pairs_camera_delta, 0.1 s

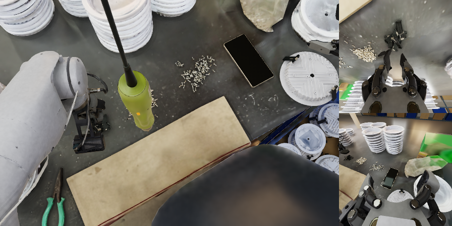R 347 -206 635, -75 -53 39, 63 -74 21, 121. L -212 2 750, 0 27 96, -99 14 -4, 22. Camera 791, 0 -28 -96

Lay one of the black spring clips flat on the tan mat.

L: position x=+3 y=+0 z=+5 rotation rx=-0.7 ry=+2.4 rz=+9.1 grip=-1
